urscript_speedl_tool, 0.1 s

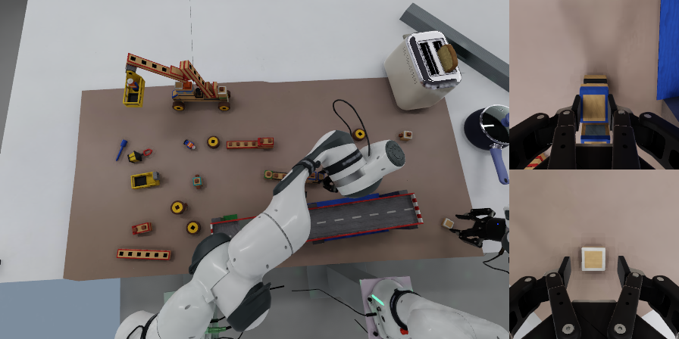R 757 888 2, -21 97 14, 55 0 83, 58. L 263 875 177, -25 97 2, -9 0 -100, 31. Camera 934, 1 97 23, 100 -1 0

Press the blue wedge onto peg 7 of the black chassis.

speedl(in_tool([0.000, 0.000, 0.000, 0.00, 0.00, 0.00]), a=5) # right
rq_move(87) # right
speedl(in_tool([-0.029, 0.004, 0.020, 0.00, 0.00, 0.00]), a=5) # left
rq_move(254) # left
